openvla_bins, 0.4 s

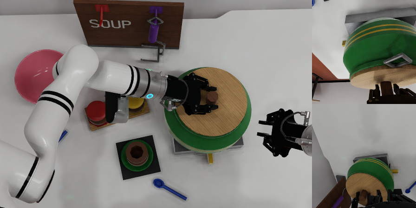R 216 50 829, -36 -8 93, -13 99 3, 19. L 121 -13 918, 82 15 55, -3 -95 31, 37. Camera 1040, 0 -31 -95

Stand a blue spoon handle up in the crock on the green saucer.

111 156 149 121 112 146 77 117 127 121 128 128 128 154
